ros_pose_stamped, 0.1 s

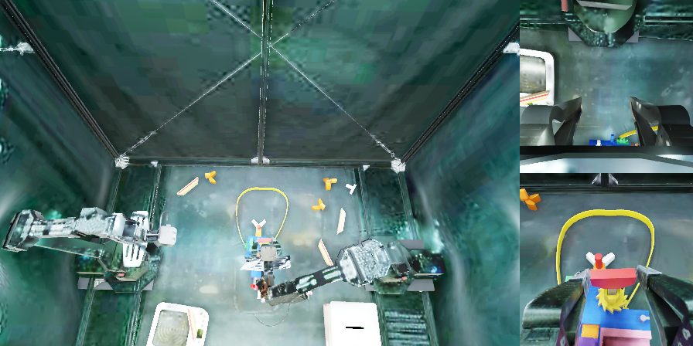R 57 -20 115, 92 5 -38, 6 -100 0, 41. L 2 336 276, 1 -9 -100, 100 2 1, 51. Camera -226 20 1231, 44 -2 -90, 1 -100 2
right_pose: {position: {x: 0.0571, y: -0.0196, z: 0.1148}, orientation: {x: -0.831, y: -0.024, z: -0.556, w: 0.014}}
right_gripper: {position: 0.0414}
left_pose: {position: {x: 0.0022, y: 0.3361, z: 0.2763}, orientation: {x: 0.701, y: 0.712, z: -0.026, w: 0.035}}
left_gripper: {position: 0.0512}

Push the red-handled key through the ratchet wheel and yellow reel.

right_pose: {position: {x: 0.0571, y: -0.0197, z: 0.1062}, orientation: {x: -0.831, y: -0.025, z: -0.555, w: 0.014}}
right_gripper: {position: 0.0000}
left_pose: {position: {x: 0.0021, y: 0.3361, z: 0.2762}, orientation: {x: 0.701, y: 0.712, z: -0.027, w: 0.035}}
left_gripper: {position: 0.0522}
